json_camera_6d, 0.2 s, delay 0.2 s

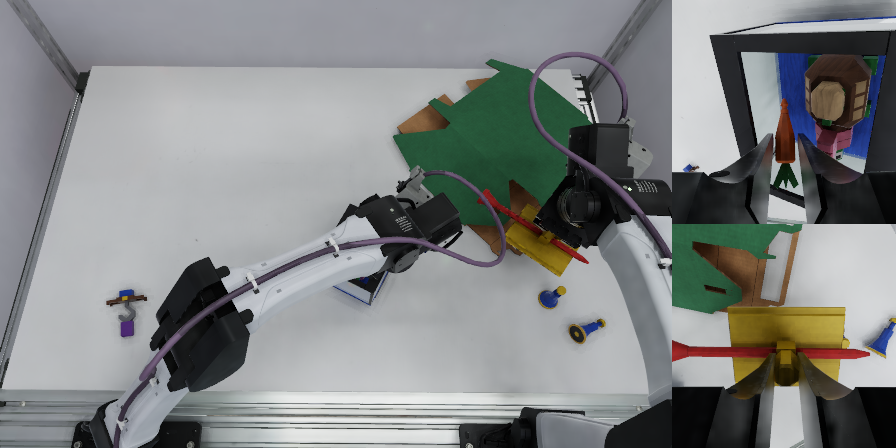R 344 3 756, 31 0 95, 78 58 -25, 19. L 18 50 823, -19 -10 98, 75 63 21, 16. Camera 860, 0 -42 -91
{"right": {"position": [0.344, 0.003, 0.756], "rotation": [0.548, -0.816, -0.183, 0.776, 0.578, -0.252], "gripper": 0.019}, "left": {"position": [0.018, 0.050, 0.823], "rotation": [0.633, -0.773, 0.042, 0.751, 0.626, 0.209], "gripper": 0.016}}

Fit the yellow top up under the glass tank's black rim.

{"right": {"position": [0.344, 0.004, 0.756], "rotation": [0.547, -0.816, -0.184, 0.777, 0.577, -0.251], "gripper": 0.000}, "left": {"position": [0.018, 0.051, 0.836], "rotation": [0.624, -0.781, 0.022, 0.765, 0.616, 0.188], "gripper": 0.000}}
